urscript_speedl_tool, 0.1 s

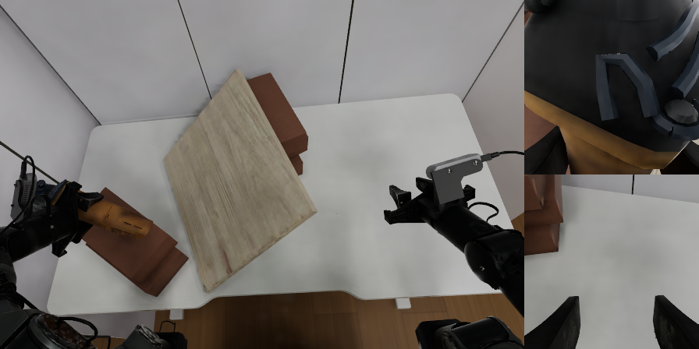R 227 620 289, -23 60 76, 96 2 28, 50. L -431 631 275, 21 74 64, 44 -66 61, 55. Camera 859, -9 88 47, 99 10 0

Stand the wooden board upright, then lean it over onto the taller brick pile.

speedl(in_tool([0.000, 0.000, 0.000, 0.00, 0.00, 0.00]), a=5) # right
rq_move(127) # right
speedl(in_tool([0.015, -0.002, -0.008, 0.04, 0.09, 0.08]), a=5) # left
rq_move(217) # left
